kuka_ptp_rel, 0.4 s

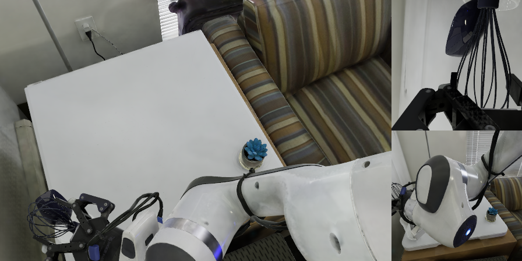R joints 44 47 -8 -90 -135 137 147, 728 447 259, 98 14 -16, -16 98 -12, 65. Camera 428 435 875, 26 -40 -88, -84 -54 0

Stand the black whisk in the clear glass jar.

PTP_REL {A1 -1.59, A2 1.47, A3 2.00, A4 0.47, A5 -1.04, A6 -1.07, A7 -0.31}
GRIP(25.4)
